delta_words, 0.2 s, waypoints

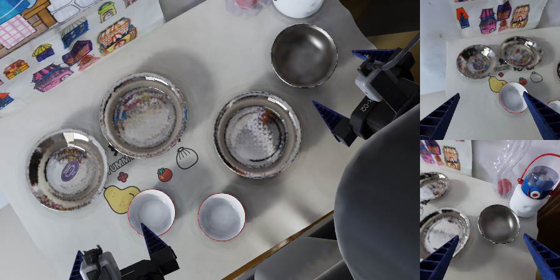R 207 871 237, -61 57 55, 62 -10 78, 103. L -152 866 -25, -32 60 73, 92 0 40, 103. Camera 1016, 0 99 15, 100 0 0

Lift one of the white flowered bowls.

R left 9 down 3 near 8 tipaway 4 ccw 8 tipright 3 close 40 L left 3 up 9 near 13 tipaway 0
